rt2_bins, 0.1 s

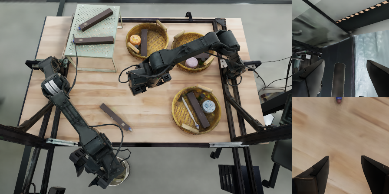R -112 -19 95, 9 17 -98, 44 -89 -11, 42. L -514 232 87, -64 49 -60, -60 -80 -2, 55. Camera -438 -11 854, 34 0 -94, 0 -100 0

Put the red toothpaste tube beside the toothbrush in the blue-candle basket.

0 147 142 128 133 129 130 121 128 128 128 128 128 128 77
